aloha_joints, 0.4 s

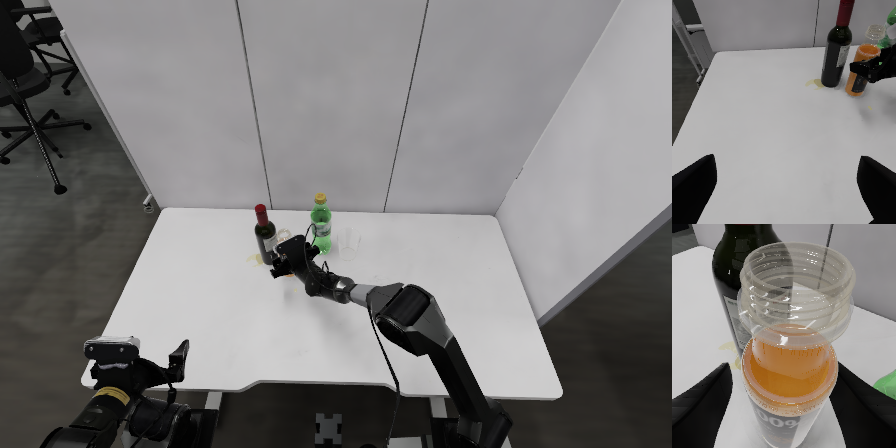R joints 48 135 -89 44 -17 -39, 441 135 105, 72 54 -43, 60 -80 0, 68. L joints -10 -1 -27 9 63 -7, 109 324 248, 85 2 -53, 0 -100 -4, 99. Camera -120 -18 898, 65 1 -76, 3 -100 1
[-0.170, -0.010, -0.470, 0.164, 1.105, -0.124, 1.00, 0.842, 2.362, -1.561, 0.776, -0.299, -0.688, 0.68]

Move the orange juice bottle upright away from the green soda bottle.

[-0.170, -0.010, -0.470, 0.164, 1.105, -0.124, 1.00, 0.840, 2.362, -1.561, 0.778, -0.288, -0.690, 0.67]
